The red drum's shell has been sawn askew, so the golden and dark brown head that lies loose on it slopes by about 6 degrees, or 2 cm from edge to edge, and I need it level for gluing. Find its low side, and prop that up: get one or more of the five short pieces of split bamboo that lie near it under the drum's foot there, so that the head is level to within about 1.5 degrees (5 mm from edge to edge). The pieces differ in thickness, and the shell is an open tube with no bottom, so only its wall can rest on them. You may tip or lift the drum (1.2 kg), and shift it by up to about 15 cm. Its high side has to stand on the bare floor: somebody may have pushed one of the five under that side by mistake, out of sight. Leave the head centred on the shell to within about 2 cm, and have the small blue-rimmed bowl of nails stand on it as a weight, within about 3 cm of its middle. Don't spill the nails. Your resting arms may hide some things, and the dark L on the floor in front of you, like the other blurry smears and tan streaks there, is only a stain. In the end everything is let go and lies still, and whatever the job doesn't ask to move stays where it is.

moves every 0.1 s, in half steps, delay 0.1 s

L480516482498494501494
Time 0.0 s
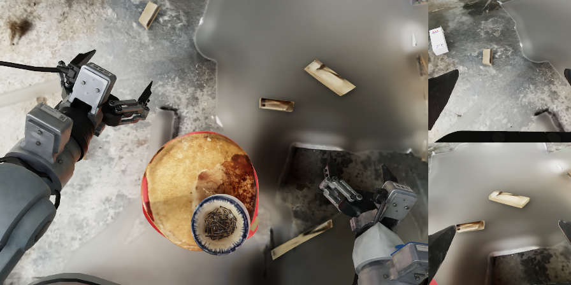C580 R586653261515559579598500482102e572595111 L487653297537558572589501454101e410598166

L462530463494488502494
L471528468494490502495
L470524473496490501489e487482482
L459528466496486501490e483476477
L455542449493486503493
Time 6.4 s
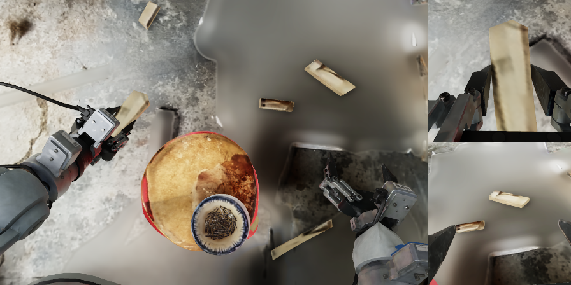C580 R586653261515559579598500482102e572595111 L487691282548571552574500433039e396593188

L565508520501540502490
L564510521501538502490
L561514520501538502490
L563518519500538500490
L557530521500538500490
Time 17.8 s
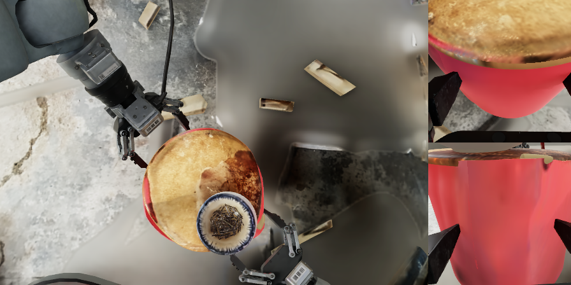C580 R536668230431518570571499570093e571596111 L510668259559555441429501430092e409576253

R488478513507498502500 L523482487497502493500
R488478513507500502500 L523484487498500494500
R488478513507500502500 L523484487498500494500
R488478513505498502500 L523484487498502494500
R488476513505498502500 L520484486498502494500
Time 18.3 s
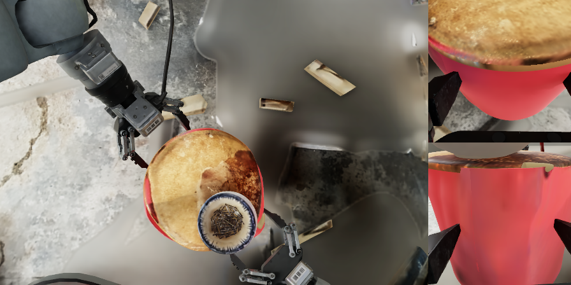C580 R536668230432519571572499570093e571596111 L510668259559555441429501429092e409576253

R488476513507498502500 L521484488498502494500
R488476513508498503500 L523484487498502494500
R488476513508498503500 L523484487498502494500
R488478513507498502500 L523484487497502493500
R488478513507498502500 L523484487497502493500
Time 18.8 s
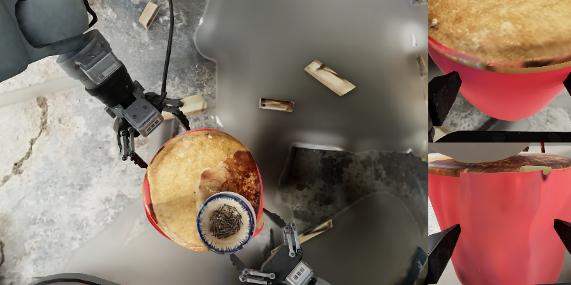C580 R536668230431518570572499570093e571596111 L510668259559555441429501429092e409576253

R488478513507498502500 L523484487498502494500
R488478513507498502500 L521484488
R488476513507498502500 L521484488498502494500
R489476515507498502500 L523486487498502494500
R490476519507498502500 L526486484498502494500
R489472517507498502500 L524482484498502494500
R489466517507498502500 L524476484498502494500
R489458517508500503500 L522470485498502494500
R487454516508500503500e483500494 L522468485497502493500
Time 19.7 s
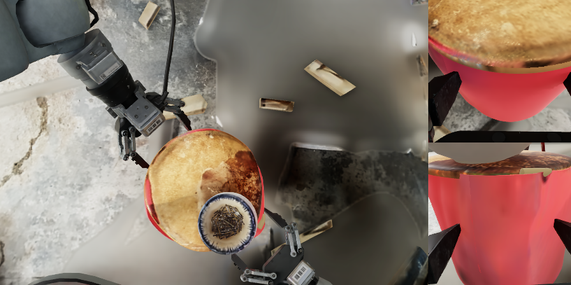C580 R536668230431519570571499570093e572596111 L510667259559555441429500429092e409576253

R487456516508498503500e481502496 L522468485497502493500
R486458518510498503500 L520470486498502494500
R486464518510500503500 L520476486
R485468516508500503500 L518482485498502494500
R485472516508498503500 L518484485498502494500
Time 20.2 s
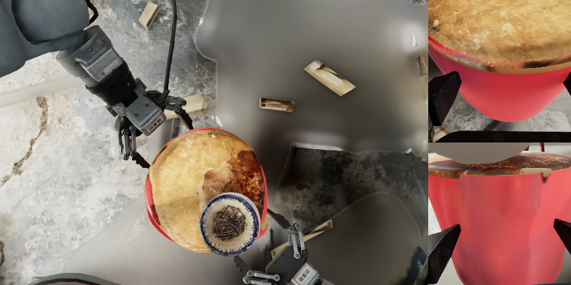C580 R537665230431519570571499570093e570595110 L511664259559555441429501429092e407575253

R485472516507498502500 L518484487498502494500
R485472516507498502500 L520486486498502494500
R485472516508498503500 L520486484498502494500
R485472516508500503500 L520486484498502494500
R487472516508500503500 L520486484498502494500
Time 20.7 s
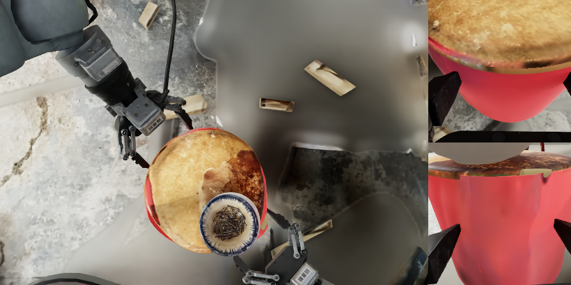C580 R537665230431519570571499570093e570595110 L511663259559555441429501429092e407574254

R485472516508498503500 L520486484498502494500
R485470516508498503500 L518486487498502494500
R485472516508498503500 L518486487498502494500
R485472516508498503500 L520486484498502494500
R485472516510498503500 L520486484498502494500
R484466521511500502500 L519474488500502494500
R484460525515500501500 L519464493503502492500
R478456543517500500500 L513462512505504492500
R475454557516500498500 L510466526507504491500
R469456572515502501500 L506474543505504492500
R463458578514502503500 L500482551502504493500
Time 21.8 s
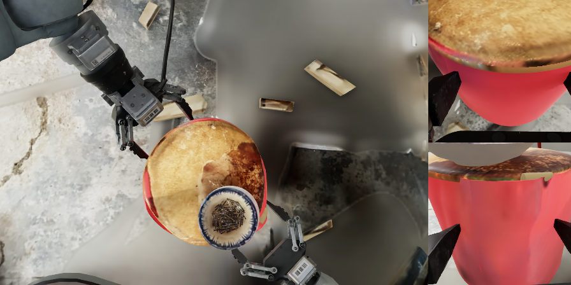C580 R535663236433517572572494569094e568597112 L510659264560556443428506431092e406572255

R466460579511502502500 L503486552500504496500
R473462575510500503500 L508486548
R478464560510500503500 L512490532
R479470546510500503500 L513496518
R481486529508500503500 L515510501e525498516
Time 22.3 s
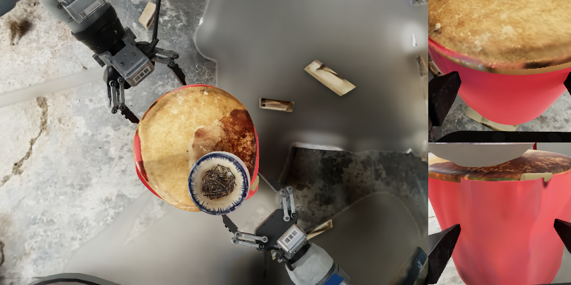C580 R532661248434516573573492567094e565602119 L507658277559557443427508432092e412572259

R483496523508500503500e509510522 L517518494498502494500e525500516
R484496519508498503500e514508520 L517518489
R485492516508498503500 L519512488
R487486518508498503500 L521508488
R485484516508498503500 L518506487
